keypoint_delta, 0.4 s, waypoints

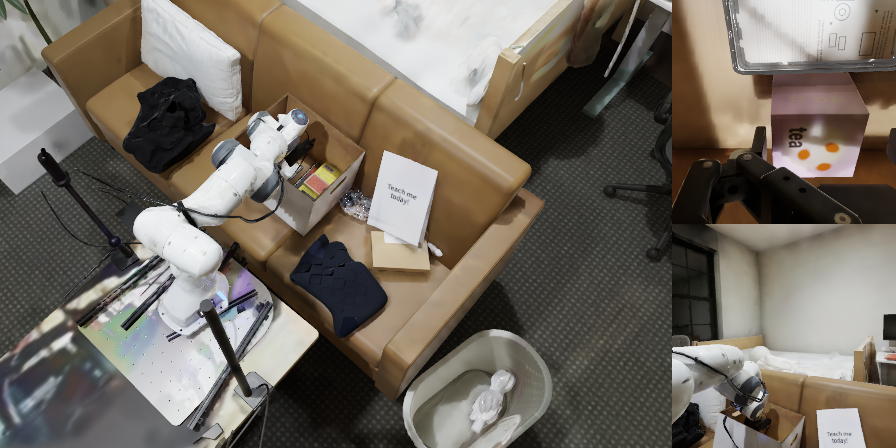R -270 1919 1318, -39 91 15, -62 -14 -77, 88. Camera 1993, 0 89 46, 100 0 0

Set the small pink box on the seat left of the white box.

R500507505483495470531509531
